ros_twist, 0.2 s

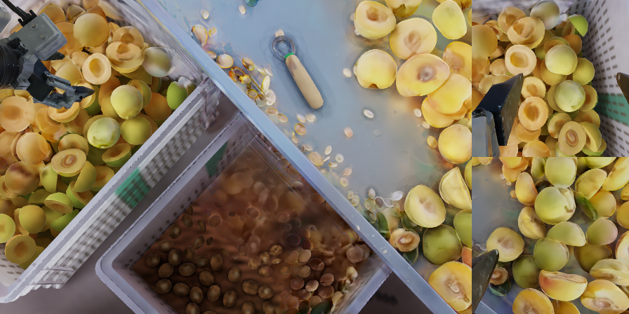R 422 -331 159, 55 15 -82, 27 -96 1, 101. L 397 288 -7, 44 -18 -88, -38 -92 0, 73. Camera 207 -72 767, 23 11 -97, 45 -90 0

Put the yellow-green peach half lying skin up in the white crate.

finished: true
